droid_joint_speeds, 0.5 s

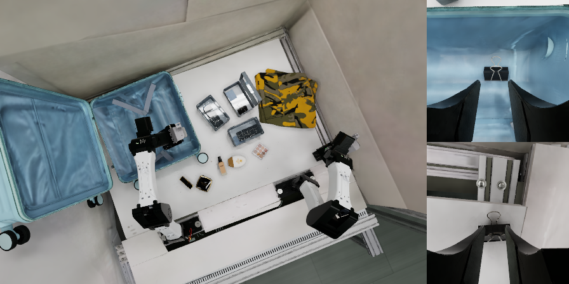R joints -50 65 30 -33 21 28, 99 -493 38, -4 -50 -86, -99 -12 11, 29. L joints -9 123 108 -63 41 79, 435 155 111, 4 -67 -74, -100 0 -6, 39. Camera 278 28 1061, 7 -3 -100, -36 -93 0

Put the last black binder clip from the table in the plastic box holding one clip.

[-0.01, 0.01, 0.00, 0.01, -0.01, -0.01, 0.95, 0.00, 0.00, 0.00, 0.00, 0.00, 0.00, 0.58]
